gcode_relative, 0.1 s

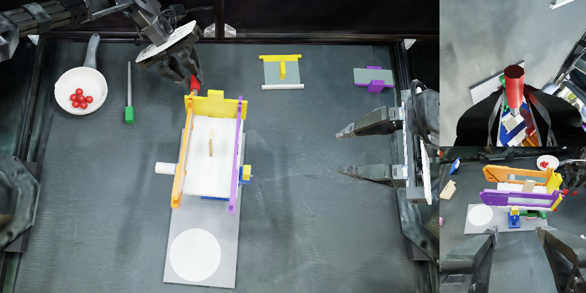R 28 -191 306, 7 88 -48, 100 -8 0, 45. L 260 50 87, -40 -58 -71, 12 -80 58, 19. Camera -173 -23 868, 35 2 -94, 2 -100 -1

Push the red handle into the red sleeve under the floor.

T1 G91 G1 X0.0 Y0.0 Z0.0 A0.0 B0.0 C0.0 S45.1
T2 G91 G1 X-1.1 Y-9.7 Z0.9 A-1.4 B0.1 C-0.2 S0.0
